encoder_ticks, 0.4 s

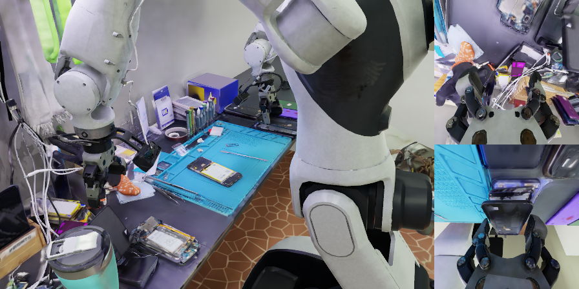R joints -143 50 111 -118 59 35 33, 233 -250 43, -26 1 -97, 1 -100 -1, 79. L joints 129 64 -78 -101 96 -1 24, 369 416 108, 5 -1 -100, -40 91 -3, 99. Camera -136 791 549, 44 -75 -49, -87 -50 0
421,2621,3314,705,2720,2442,2421,79,3516,2779,1162,896,3138,2039,2325,99

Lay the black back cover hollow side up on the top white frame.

407,2621,3310,713,2714,2436,2413,65,3517,2780,1171,889,3152,2042,2304,100
